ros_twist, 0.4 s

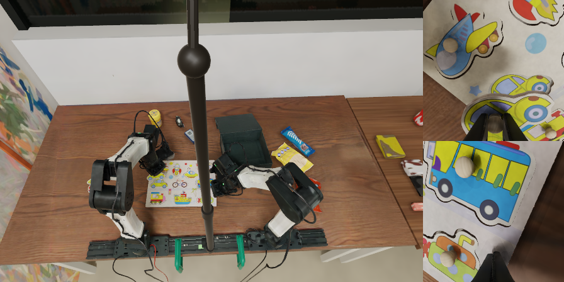R 206 -37 20, 10 42 -90, 29 -88 -38, 0. L 289 212 68, 2 -1 -100, -72 -69 -1, 12. Camera -199 1 997, 56 -3 -82, -5 -100 0

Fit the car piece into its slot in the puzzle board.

right_twist: {linear: {x: 0.000, y: 0.000, z: 0.000}, angular: {x: 0.00, y: 0.00, z: 0.00}}
right_gripper: {position: 0.000}
left_twist: {linear: {x: -0.010, y: -0.008, z: -0.032}, angular: {x: 0.00, y: 0.04, z: -0.06}}
left_gripper: {position: 0.000}
